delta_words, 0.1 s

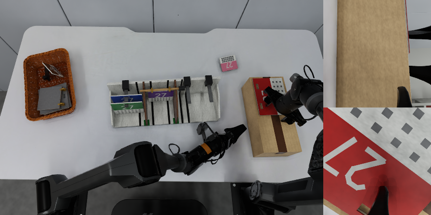R 415 760 288, 14 98 11, 62 0 -79, 65. L 279 778 222, 85 0 53, 0 -100 1, 45. Camera 877, 1 93 37, 100 -1 0

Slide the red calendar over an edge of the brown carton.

R right 3 up 13 away 7 tipnear 1 open 1 L tipaway 0 open 1
